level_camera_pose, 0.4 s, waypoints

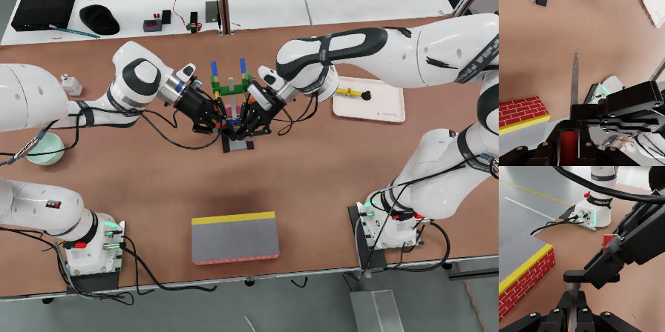R -38 782 469, -66 62 -43, -59 -7 81, 11. L -77 755 473, 73 62 -28, 68 -61 41, 22. Camera 1050, -1 91 42, 100 1 0
R491695367434562457441493581011 L481689368573562472568439541022

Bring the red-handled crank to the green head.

R491695367434562457441493581026 L481689368573562471568439541000
